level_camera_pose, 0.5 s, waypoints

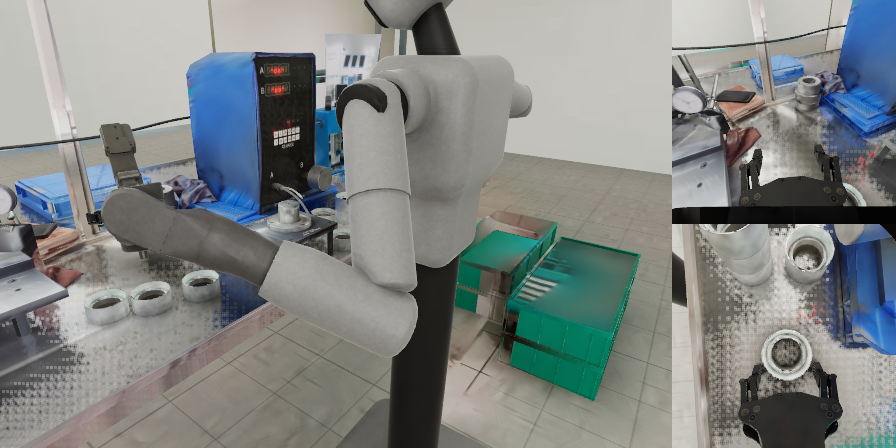R 108 412 1229, -31 87 -38, -76 1 65, 72. L -368 263 712, -50 27 82, 85 0 52, 72. Camera 450, 0 37 93, 100 0 0
R527603557469587462424501565072 L408566428450527582585500552072

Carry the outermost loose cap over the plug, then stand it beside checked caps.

R526606557468587463424500565072
